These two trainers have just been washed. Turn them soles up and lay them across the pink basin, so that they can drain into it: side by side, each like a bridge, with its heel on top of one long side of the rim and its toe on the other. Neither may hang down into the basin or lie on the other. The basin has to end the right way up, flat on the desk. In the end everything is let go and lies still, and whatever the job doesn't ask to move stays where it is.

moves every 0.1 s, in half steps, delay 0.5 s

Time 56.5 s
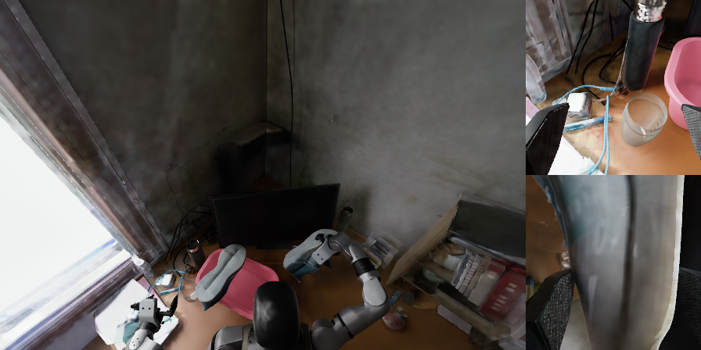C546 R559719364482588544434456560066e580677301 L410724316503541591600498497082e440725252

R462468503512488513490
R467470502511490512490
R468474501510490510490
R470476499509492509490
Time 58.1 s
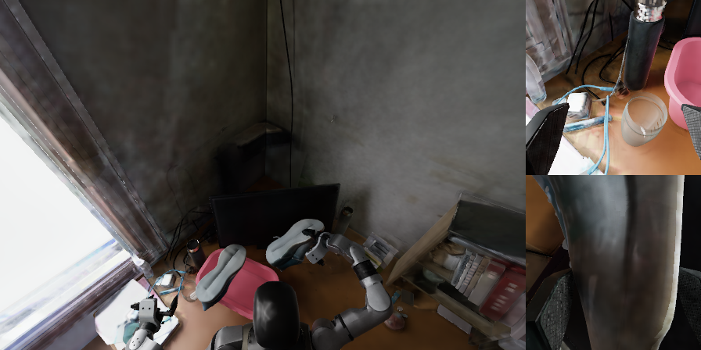C546 R544709366456571555435433535066e580677299 L410724316503541591600498497082e440725252

hold
hold
R480476490497494512490
R458450479492488526490
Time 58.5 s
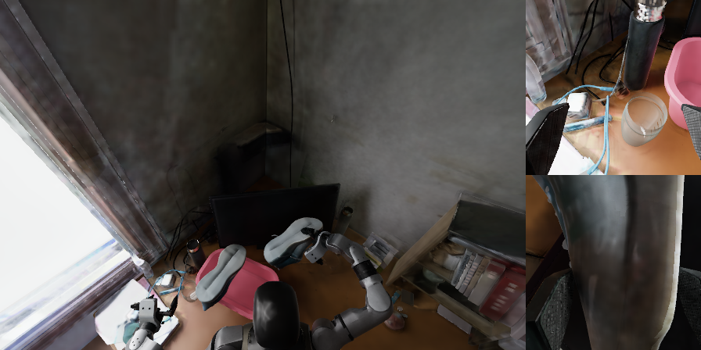C546 R542707366455569556437431534066e580677299 L410724316503541591600498497082e440725252

R441442469487482534490
R434448464489480535490
R431472459487478534490
R427490454486474532490
R449498468491482521490
R454516467492482516490
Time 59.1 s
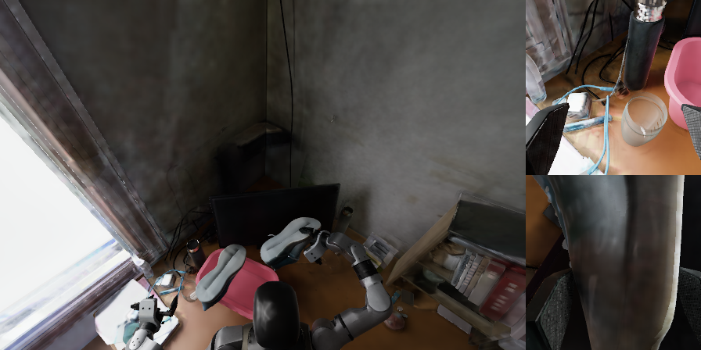C546 R537701363444566551443425534066e580677300 L410724316503541591600498497082e440725252

R449530463492478516490
R449536460492478516490
R452544461492478513490
R452552458493476510490
